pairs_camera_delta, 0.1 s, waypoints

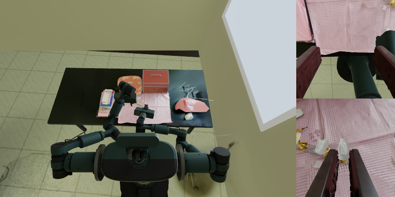R -12 82 1377, 15 -27 95, 98 19 -10, 9. L -157 47 1251, 2 47 88, 100 4 -4, 50. Camera 1308, 0 -48 -88

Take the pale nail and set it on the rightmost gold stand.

R: position x=+0 y=+1 z=+3 rotation rx=+0.0 ry=-0.3 rz=-0.2 grip=-5 | L: position x=+0 y=+0 z=+0 rotation rx=-0.1 ry=+0.3 rz=+0.3 grip=+1
